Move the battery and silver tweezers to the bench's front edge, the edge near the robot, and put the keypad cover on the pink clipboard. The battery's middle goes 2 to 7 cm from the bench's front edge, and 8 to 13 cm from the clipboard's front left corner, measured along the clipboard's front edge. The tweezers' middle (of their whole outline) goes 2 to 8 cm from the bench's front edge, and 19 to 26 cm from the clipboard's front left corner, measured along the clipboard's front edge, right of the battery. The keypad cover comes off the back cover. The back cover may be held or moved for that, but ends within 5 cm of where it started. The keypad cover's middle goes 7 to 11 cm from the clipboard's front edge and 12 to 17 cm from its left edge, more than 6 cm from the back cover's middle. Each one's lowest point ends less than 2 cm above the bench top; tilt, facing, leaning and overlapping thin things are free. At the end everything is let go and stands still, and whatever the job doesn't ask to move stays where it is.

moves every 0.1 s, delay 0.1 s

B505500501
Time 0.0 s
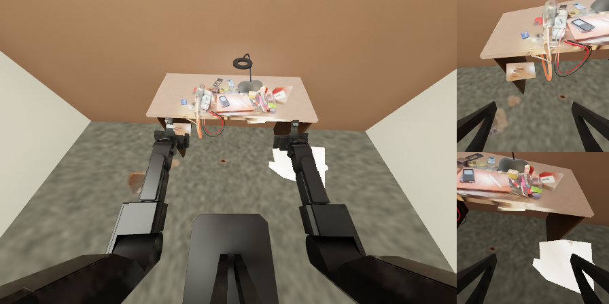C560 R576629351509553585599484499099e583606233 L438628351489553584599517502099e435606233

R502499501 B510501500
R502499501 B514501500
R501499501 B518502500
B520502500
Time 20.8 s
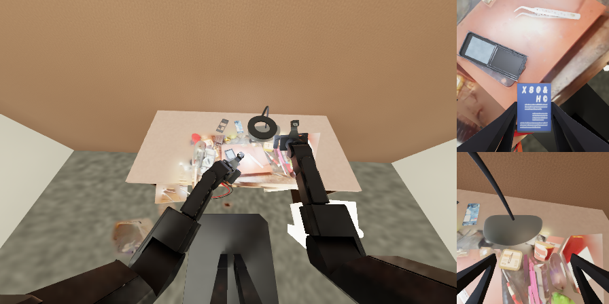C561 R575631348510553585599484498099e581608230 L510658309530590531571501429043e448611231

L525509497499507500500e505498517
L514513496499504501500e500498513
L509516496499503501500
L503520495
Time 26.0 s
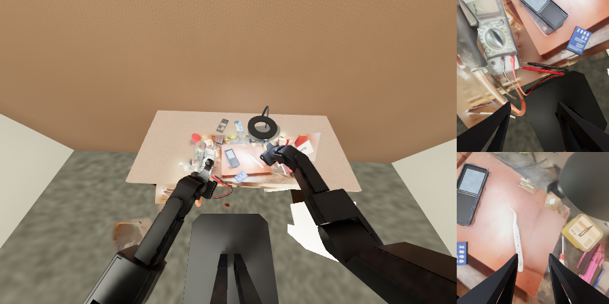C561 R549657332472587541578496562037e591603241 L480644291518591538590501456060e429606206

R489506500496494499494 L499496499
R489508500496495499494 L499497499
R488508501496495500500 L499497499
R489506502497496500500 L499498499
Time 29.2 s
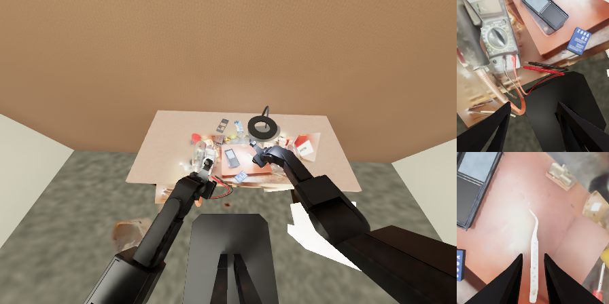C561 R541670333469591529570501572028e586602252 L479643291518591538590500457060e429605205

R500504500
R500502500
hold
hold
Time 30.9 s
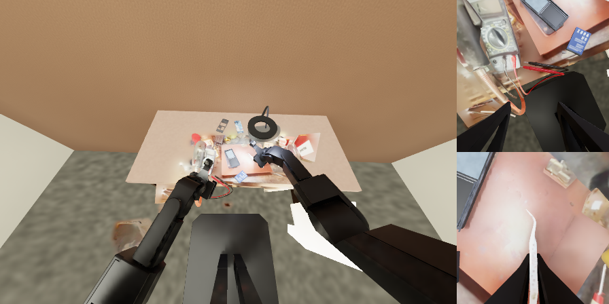C561 R541671333471591528570500571009e586601253 L479643291518591538590500457060e429605205

R503478491501493501500
R510485482501488500500
R518493477501485499500
R520498473501484498500
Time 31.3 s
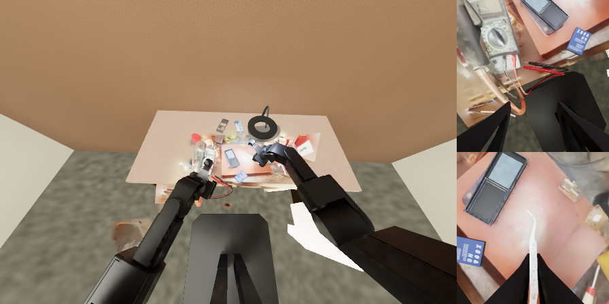C561 R539664330465590525560501580009e589601252 L479643291518591538590500457060e429605205

R515499470500482499500
R512499469500481499500
R514498471500482498500
R514498471500482498500
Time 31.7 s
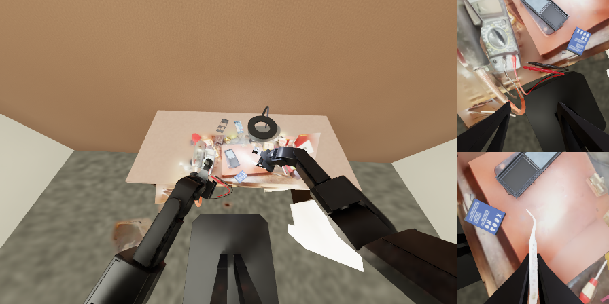C561 R543662320459590516538501593009e598597250 L479643291518591538590500457060e429605205

R514499471500482498500
R513502474500482498500
R513505478501483498500
R510509487500490499500
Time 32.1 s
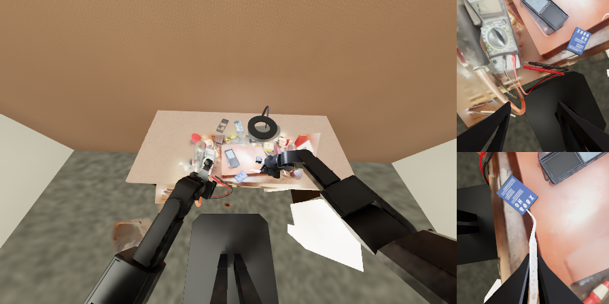C561 R546663309457590505513501599009e605593250 L479643291518591538590500457060e429605205

R508510496501497499500
R507510502
R508509500
R507507500
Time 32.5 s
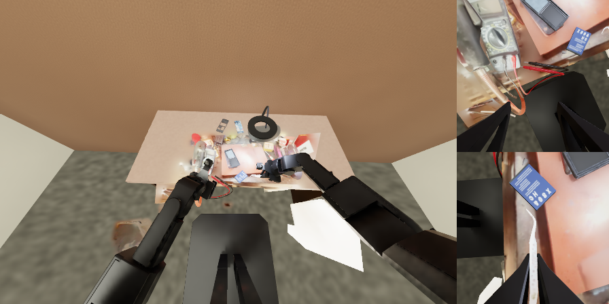C561 R546667306456590502507501600009e606592250 L479643291518591538590500457060e429605205

R506507501
R505508501
R506508502
R505507503
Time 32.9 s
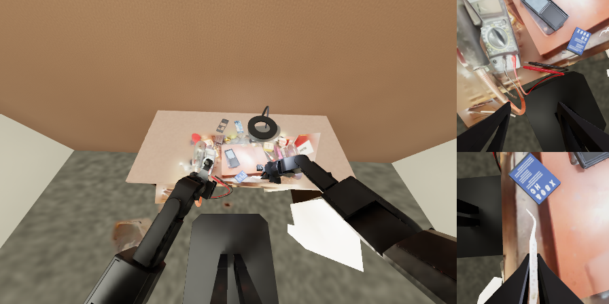C561 R547670305457590502507501600009e606592251 L479643291518591538590500457060e429605205

R503503504
R502500504
R500498505
R500498505
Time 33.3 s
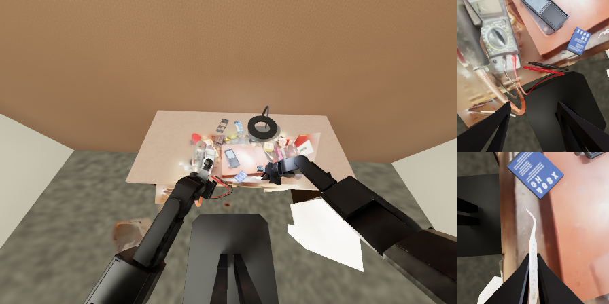C561 R548671305457590502507501600009e606592251 L479643291518591538590500457060e429605205

R501498504
R500498504
R501499503
R501499502
hold
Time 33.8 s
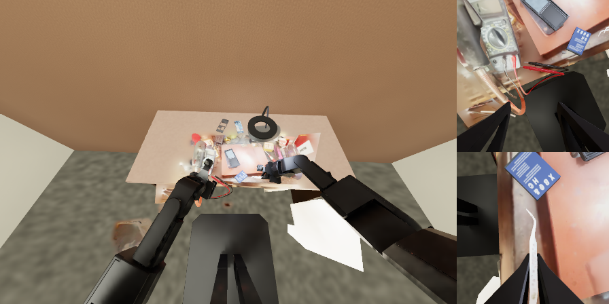C561 R548671306457590503507501600009e606592251 L479643291518591538590500457060e429605205

hold
hold
R501501500500500500519
R501501500500500500519
R501500500500500499514
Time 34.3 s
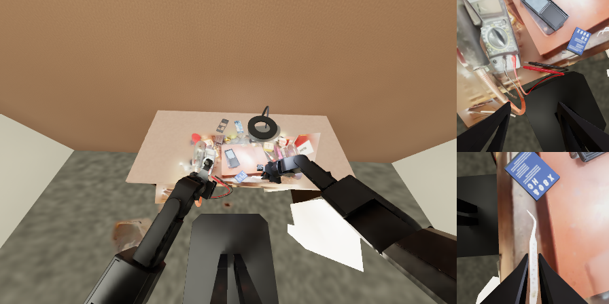C561 R548671306457590502507501600019e606592252 L479643291518591538590500457060e429605205

hold
hold
hold
hold
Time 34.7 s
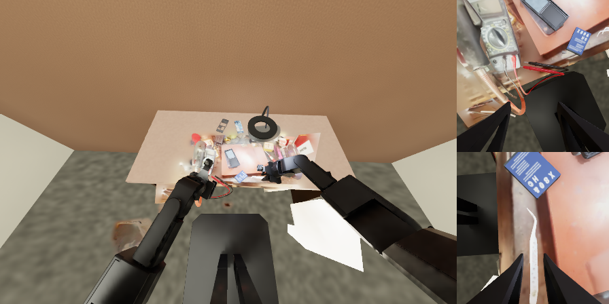C561 R549671306458591502507501600026e606592252 L479643291518591538590500457060e429605205

R501493501
R503488501
R498481504500503501500
R496478508501507501500
R488486510501513501507
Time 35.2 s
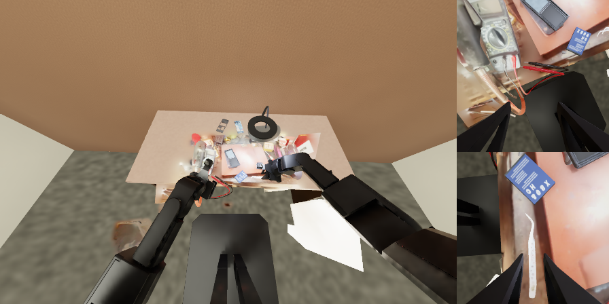C561 R548668307458591502508502600026e606592251 L479643291518591538590500457060e429605205

R478496508500517501507
R466504503498518503509
R463504503498517503506
R467502508499518502508
